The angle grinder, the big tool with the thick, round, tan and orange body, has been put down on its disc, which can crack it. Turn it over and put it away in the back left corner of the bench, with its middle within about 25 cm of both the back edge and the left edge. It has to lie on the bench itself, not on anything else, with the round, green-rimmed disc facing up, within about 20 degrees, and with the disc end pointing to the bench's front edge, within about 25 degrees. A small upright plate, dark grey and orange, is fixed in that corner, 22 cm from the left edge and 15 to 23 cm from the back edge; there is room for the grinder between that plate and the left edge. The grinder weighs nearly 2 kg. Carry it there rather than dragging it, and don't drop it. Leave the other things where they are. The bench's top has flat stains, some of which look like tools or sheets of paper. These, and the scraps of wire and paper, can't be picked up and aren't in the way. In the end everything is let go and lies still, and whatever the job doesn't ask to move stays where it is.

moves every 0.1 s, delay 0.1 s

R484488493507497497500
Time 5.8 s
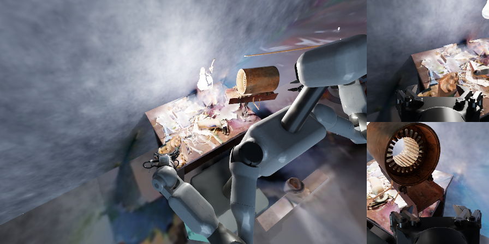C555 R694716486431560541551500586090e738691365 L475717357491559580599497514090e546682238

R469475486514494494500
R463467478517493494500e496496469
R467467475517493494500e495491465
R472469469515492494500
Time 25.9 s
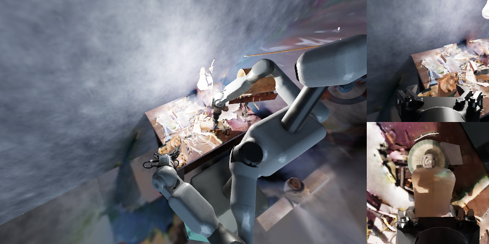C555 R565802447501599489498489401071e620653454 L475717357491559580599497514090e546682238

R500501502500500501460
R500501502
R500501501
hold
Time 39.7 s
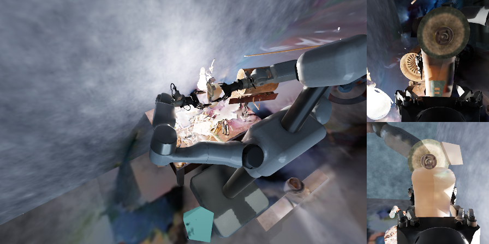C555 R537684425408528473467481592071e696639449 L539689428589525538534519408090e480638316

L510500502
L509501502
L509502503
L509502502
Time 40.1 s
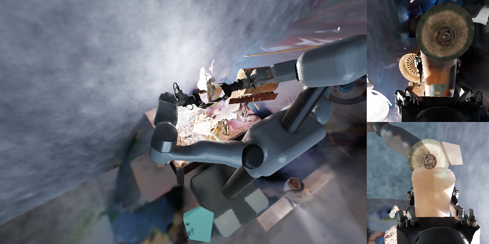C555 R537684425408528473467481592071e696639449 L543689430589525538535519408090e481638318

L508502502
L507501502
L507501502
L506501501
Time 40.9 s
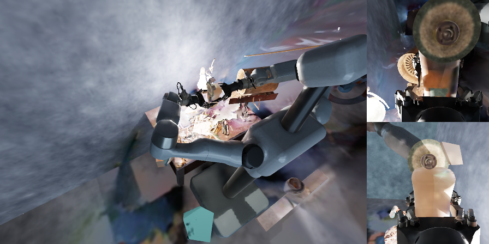C555 R537684425408528473467481592071e696639449 L548690431589525538534519408090e481637320

L505501501
L505501501
L506501501
L505501501
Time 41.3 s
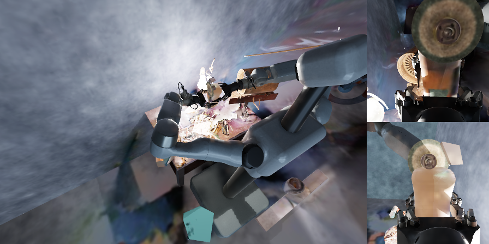C555 R537684425408528473467481592071e696639449 L549691432589525538534519408090e481637321

L505501501e499504500
L504500501e499505499
L503499501
L502500501
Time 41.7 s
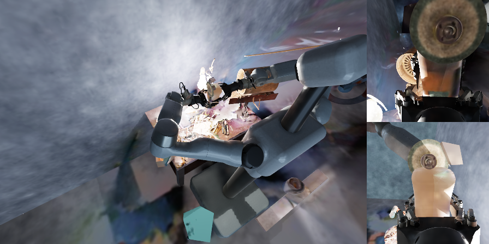C555 R537684425408528473467481592071e696639449 L551691433589525538534519408090e480638322

L501500500500500501460
L501500499500500501460
L501499499500500501460
L500499501500500500460
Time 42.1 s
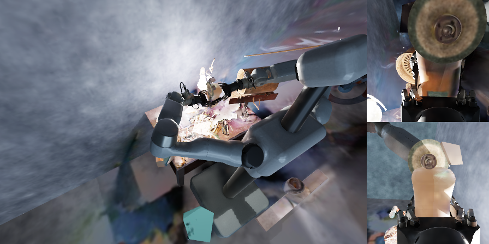C555 R537684425408528473467481592071e696639449 L551692433589526538534519408071e480638322

L500498501500500500460
L500498500500500500460
hold
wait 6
R500504500
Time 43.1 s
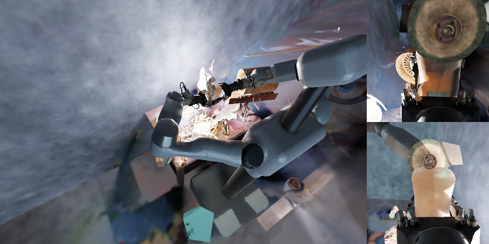C555 R537684425408527473467481592071e696639449 L551692433589526538534518408071e480637322

R500507500
R500510500
R501513500
R502513501499501498519
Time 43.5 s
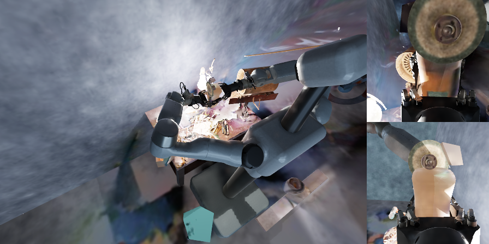C555 R536684425407526473467480592071e696640449 L551692432589526538534518408071e480637322

R503512501499501498519 L501498501
R514509504500500497517 L501497502
R526511508499500496506 L500495503
R534507513499502496500 L500494503
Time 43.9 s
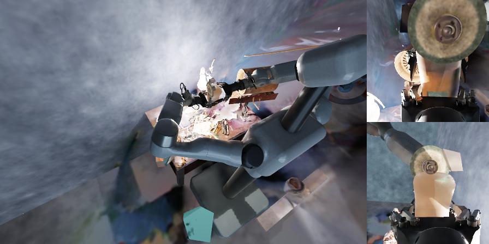C555 R539682425407524472466479592089e699641448 L551693432589527537534517407071e480638322

R537505514499502496500 L499494503
R537502514499502497500 L499494503
R535500515498502497500 L499494503
R532499512498502497500 L500494502
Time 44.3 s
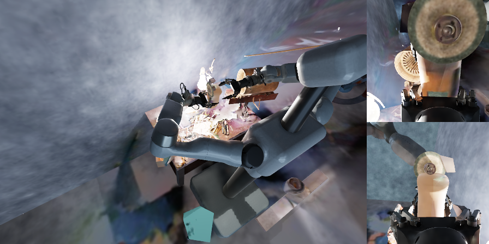C555 R552679429407525472467479592089e713647440 L551693432589527537534517407071e480638322

R527499511499502497500 L500494502
R522502508498501497500 L500494502
R513506506498501497500 L500494502
R513498507498501497500 L500494502
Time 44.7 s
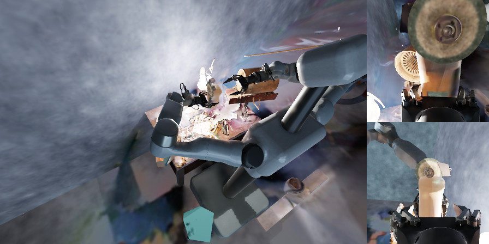C555 R560674432407525472467478592089e722653432 L551693432589527537534517407071e480638322

R516488506498501496500 L500495502
R511492506498502497500 L499496502
R505504504498501497500 L499497501
R503514502498500496500 L499498501
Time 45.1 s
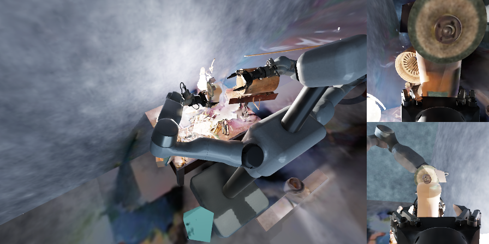C555 R564667433407525473468478592089e724655430 L551692432589526538534518408071e480638322

R502515502498501496500
R502515501498501496500
R502515500497501496500
R502515501497500496500
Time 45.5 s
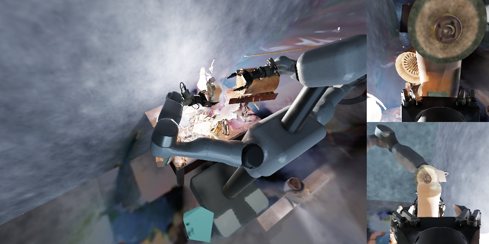C555 R564667433407525473468478592089e724656430 L551692433589526538534518408071e480637322

R502514501498500496500
R502515501498501496500
R502515501497501496500
R502515501497501496500
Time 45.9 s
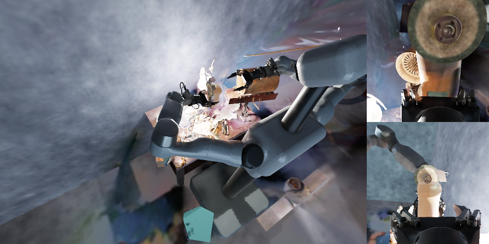C555 R564667433407525473467478592089e724656430 L551692433589526538534518408071e480637322

R502515501498501496500
R502515501498501496500
R502515501498500496500 L499504501500500501490e500500501
R502514502497500497500 L493513505500499504490e500500504
R502514502497501496500 L485528510499499509490e500500510
R502516501497501496500 L477543514498498513490e501500517
R502515501498501496500 L469554517498498516490e501500522
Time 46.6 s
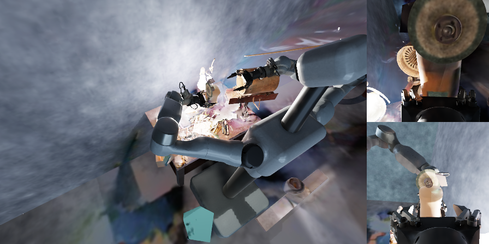C555 R564667433407525473468478592089e724656430 L547698435586533538533521408071e481637325

R502515501498501496500 L460563518498499519490e502502526
R502515501498500496500 L452571519498499522490e503504530
R502515501497500496500 L444574519498500525490e504505533
R502515502497501496500 L439575518498502527490e505507536
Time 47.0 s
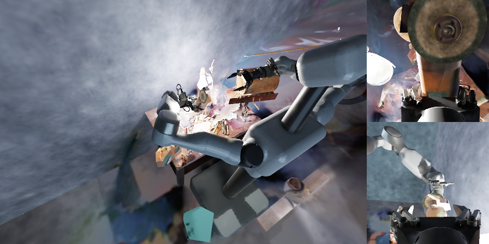C555 R564667433407525473467478592089e724656429 L531723443572557538526529408071e482638336

R502515501497501496500 L434574517499504529490e507509539
R502515501498501496500 L430570516499506530490e509512540
R502515501498501496500 L428566516499508530490e510515541
R502515501498500496500 L429559517499510530490e512517541
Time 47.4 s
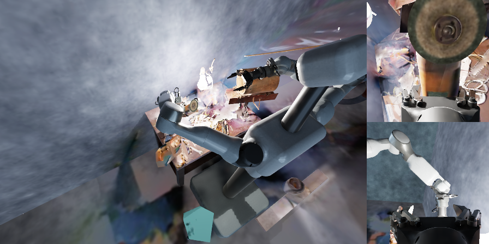C555 R564667433407525473468478592089e724656429 L505752449546582533505535406071e484642351

R502515501497500496500 L430552517499512530490e514519540
R502515501497501496500 L434544519499514529490e515521538
R502515501497501496500 L438537520499515528490e517522536
R502515501498501496500 L444530522499515527490e518522534
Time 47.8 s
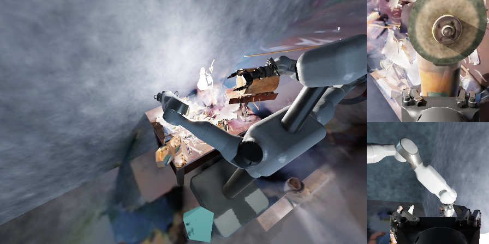C555 R564667433407525473468478592089e724656429 L480771457516595526473530408071e490649366

R502515501498500496500 L450523522499515525490e518522530
R502515501498500496500 L457517523499516523490e518522527
R501515501497501496500 L463512522498515521490e518521524
R501515501497501496500 L468509521498513519490e517519521
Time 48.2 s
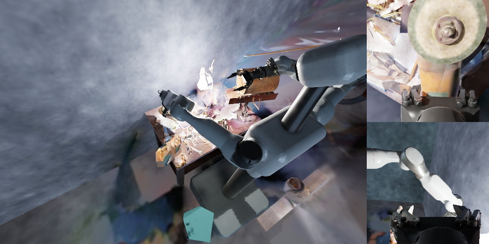C555 R564667433407525473467478592089e724656429 L464780466492597524446516418071e497658378

R502515500497501496500 L473505520499512517490e515517517
R502515500498500496500 L477502516499510514490e513513513
R502515501498500496500 L480500511499507511490e510510510
R502515501498501496500 L483499507499504509490e506506506
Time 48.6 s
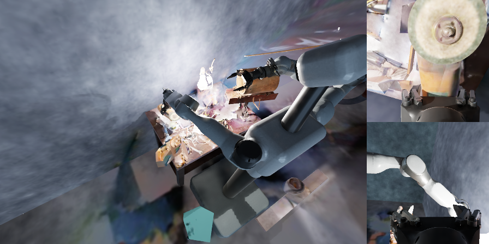C555 R564667433407525473467478592089e724656429 L459783474480595525432505427071e502664384

R502515501497501496500 L485497502500502506490e503502503
R502515501497500496500 L487496501500501504490
R502514501497500497500 L487496500500500505490
R502515501498501496500 L487494502500500505490
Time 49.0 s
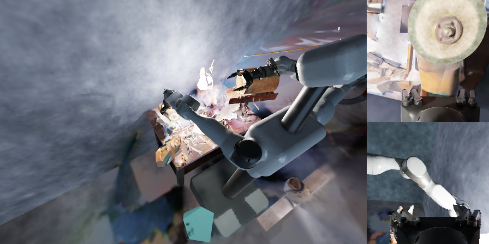C555 R564666433407524473467478592089e724656429 L458784474478594525430503429071e503665385

R502516501498501496500 L488495501500501504490
R502515501498501496500 L488495501500501504490
R502515502497501496500 L486495501500500505490
R502515501497501496500 L486495500500500505490
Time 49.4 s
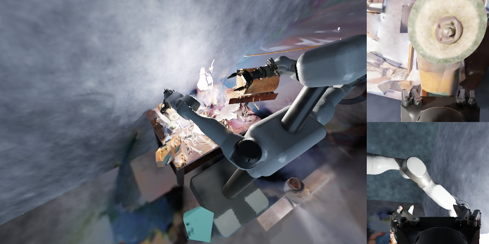C555 R564667433407525473468478592089e724656429 L459784475479594525430503429071e504665385

R502515501497500496500 L487495501500500505490
R502515501497500496500 L487495501500501504490
R502515502498501496500 L487495501501501504490
R502515501498501496500 L487495501501500505490
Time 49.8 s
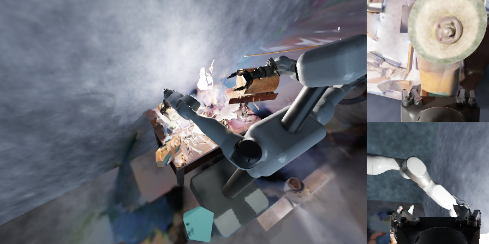C555 R564667433407525473467478592089e724656429 L459783475479594525430503429071e504665385

R502515501497501496500 L486496499500500505490
R502515501497501496500 L486494501500501505490
R502515501498501496500 L486494501500501504490
R502515501498500496500 L486494501500500505490
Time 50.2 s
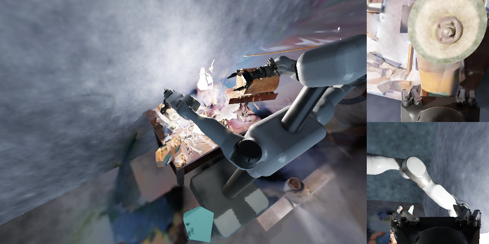C555 R564667433407525473468478592089e724656429 L459784474479594525430503429071e503665385

R501514501498500496500 L486494501500500505490
R501514501497501496500 L487494501500500505490
R502515501497501496500 L488495502500501504490
R502515501498500497500 L488495502501501504490
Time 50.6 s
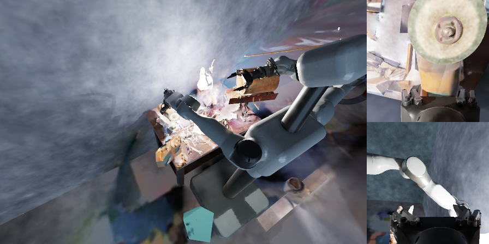C555 R564667433407525473468478592089e724656430 L458784474478594525430502429071e503665385

R502515501498500497500 L487495502501501505490
R502516502497501496500 L487495500500500505490
R502516501497501495500 L486494500500500505490
R502516501497501496500 L486494501500500504490
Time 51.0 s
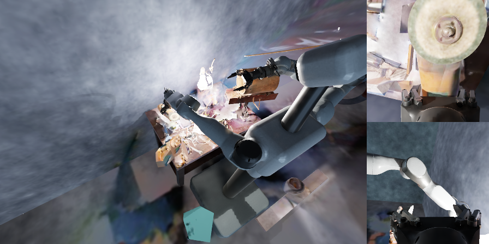C555 R564667433407524473467478592089e724656430 L459784474478594525430503429071e503665385

R502514501497501496500 L486494502500501504490
R502515501497501496500 L486494502501501505490
R502515501498500496500 L487495501500500505490
R502514501498500496500 L489496500500500504490
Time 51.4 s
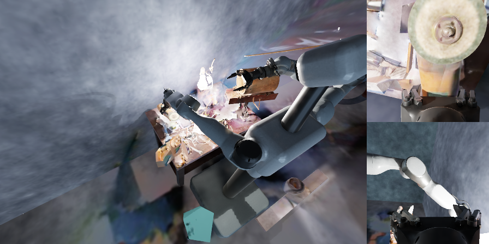C555 R564667433407525473468478592089e724656429 L458784475478594525430503429071e504665385

R502515501498501496500 L487494501500501505490
R502515501498501496500 L487495501500501505490
R502515501497501496500 L487495501500500504490
R502515502497501496500 L487494501500500504490
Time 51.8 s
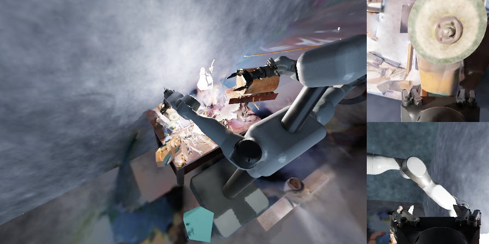C555 R564667433407525473468478592089e724656429 L459784474478594525430502429071e504665385

R502514501497501496500 L487495501501501505490
R502515501498500496500 L488496501500501505490
R502514501498500497500 L487495500500500504490
R502515502498501496500 L485494501500500504490
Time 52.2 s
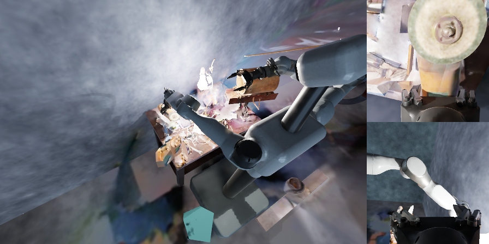C555 R564667433407524473467478592089e724656429 L459784474478594525430503429071e504665385

R502516502497501496500 L486495501500500505490
R502515501497501496500 L487495501501500505490
R502515501497501496500 L488496501501501504490
R502515501498501496500 L489496500500501504490
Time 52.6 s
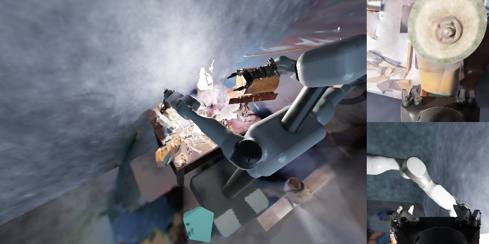C555 R564667433407525473468478592089e724656429 L459784475478594525430503429071e504665385

R502515501498500496500 L485494500500500505490
R502515501498500496500 L485494501500500505490
R502515502497501496500 L486494501500500504490
R502515501497501496500 L486494501500500504490
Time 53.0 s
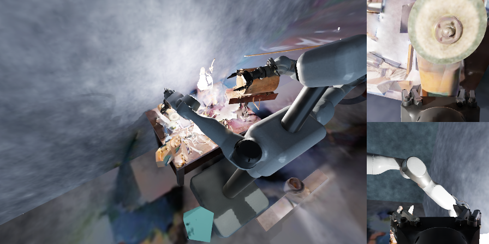C555 R564667433407525473467478592089e724656429 L459784474478594525430503429071e503665385

R502515501497501496500 L487495501500501505490
R502515501498501496500 L488496501500501505490
R502515501498500496500 L488496501500501505490
R502514501498500496500 L488495501500500504490
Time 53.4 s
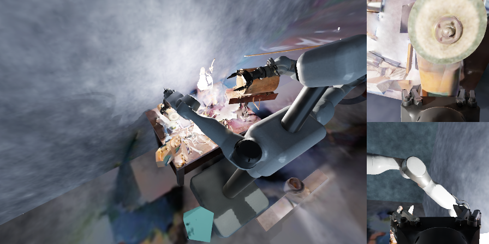C555 R564667433407525473468478592089e724656429 L458783474478594525430502429071e504665385

R501515501497501496500 L488495501500500504490
R501515501497501496500 L487496501500501504490
R502515501497500496500 L487496501501501505490
R502515501498500496500 L488496501501500505490
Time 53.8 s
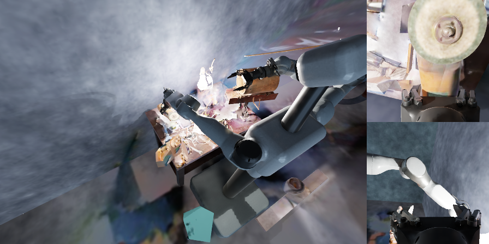C555 R564667433407525473468478592089e724656429 L458783475478594525430503429071e504665385

R502515501498501496500 L488496499500500504490
R502515501497501496500 L486494500500500504490
R502515501497501496500 L485493501500500505490
R502515501498501496500 L485493501500500505490
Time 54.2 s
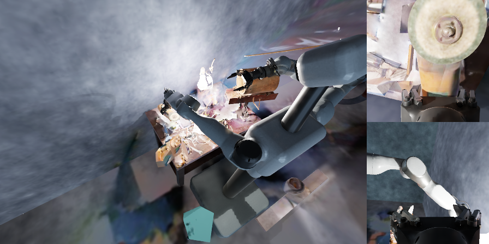C555 R564667433407525473467478592089e724656429 L459784474478594525430503429071e503665385

R502515501498501496500 L486494502500501505490
R502515501498500496500 L487494502501501504490
R502515501497500497500 L487494502501501504490
R502515502497501496500 L486495500500500505490
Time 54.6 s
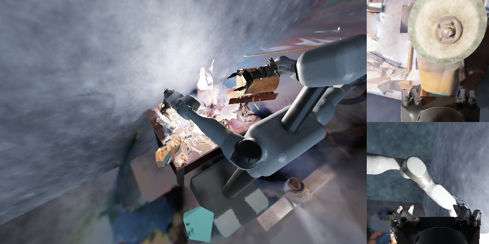C555 R564667433407524473467478592089e724656429 L459784475479594525430503429071e504665385

R502516501497501496500 L485494500500500505490
R502514501498501496500 L486494501500500505490
R502514501498501496500 L487494502500500504490
R502515501498501496500 L487494502500501504490
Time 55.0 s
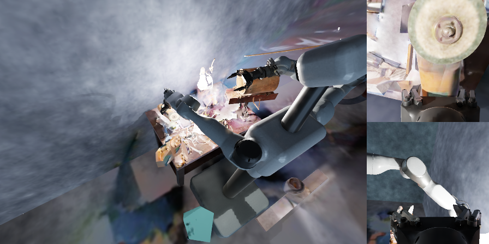C555 R564667433407525473468478592089e724656429 L459784474478594525430502429071e503665385

R502515501497500496500 L487495502501501505490
R502515501497500496500 L488496500500500505490
R501515502497501496500 L486502499500500505490
R501515501498501496500 L484506500500501505490
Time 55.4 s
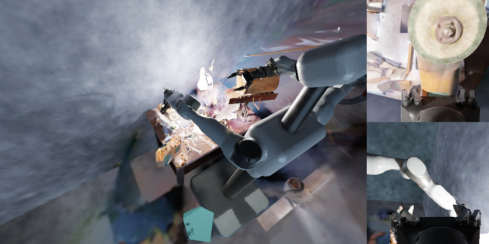C555 R564667433407525473468478592089e724656429 L459784475478594525430503429071e504666385

R502515500498500496500 L485511500500501505490
R502516500497500496500 L485512499500501505490
R502515501497501496500 L485507500500501505490
R502515501497501496500 L484505500500500505490
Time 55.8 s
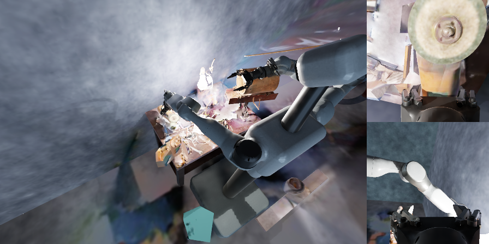C555 R564667433407525473467478592089e724656429 L458789474478594525430502429071e505670386

R502515501498501496500 L484506501500500506490
R502515501498500496500 L485508500500501505490
R502515501498500496500 L486508500500501505490
R502515502497501496500 L484506500500501506490
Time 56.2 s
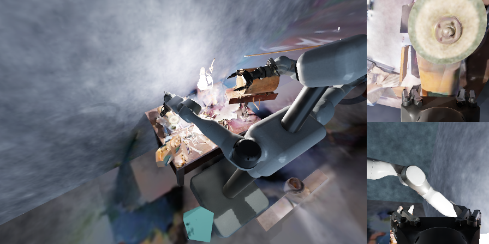C555 R564667433407525473467478592089e724656429 L457794474477594525430502429071e506674387

R502515501497501496500 L484503500500501506490
R501515501497501496500 L486502501500501505490
R501515501498501496500 L487502501500501505490
R502515501498500496500 L487502501500501505490
